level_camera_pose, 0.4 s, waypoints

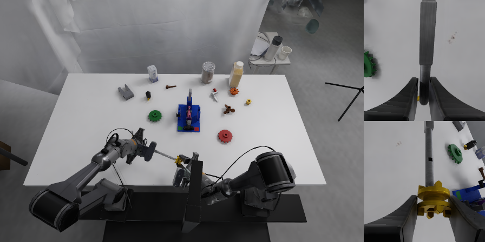R 8 835 306, -51 47 72, 31 -68 66, 33. L -169 829 375, 18 88 43, -36 47 -81, 10. Camera 927, 1 85 52, 100 -2 0
R502709326449547572531432566033 L458707344518588543464547419010

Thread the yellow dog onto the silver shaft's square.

R501710326449547571529431567000 L458707344518588543464547419000
